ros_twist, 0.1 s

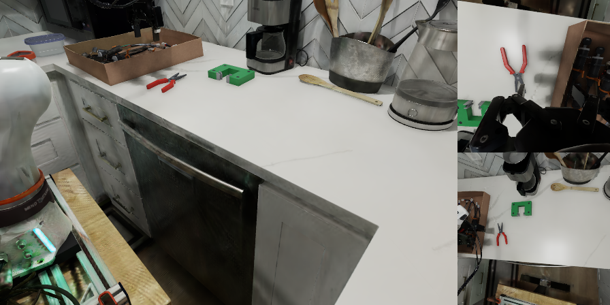R 509 342 138, -6 -2 -100, -21 98 0, 84. Camera 37 -607 392, 54 61 -58, 75 -67 -2

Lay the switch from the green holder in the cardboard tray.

twist: {linear: {x: 0.006, y: -0.029, z: 0.002}, angular: {x: -0.03, y: -0.05, z: -0.02}}
gripper: {position: 0.084}
